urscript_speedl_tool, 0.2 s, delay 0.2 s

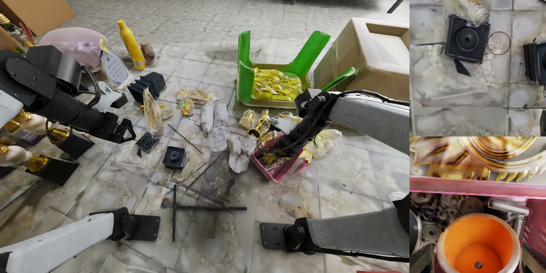R 303 484 219, 0 100 -2, 80 1 60, 66. L -276 343 217, 8 97 23, 95 -1 -31, 97. Camera 541, -2 87 50, 100 2 0

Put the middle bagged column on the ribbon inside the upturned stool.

speedl(in_tool([0.043, -0.023, -0.106, -0.03, 0.08, 0.04]), a=5) # right
rq_move(81) # right
speedl(in_tool([0.000, 0.000, 0.000, 0.00, 0.00, 0.00]), a=5) # left
rq_move(0) # left
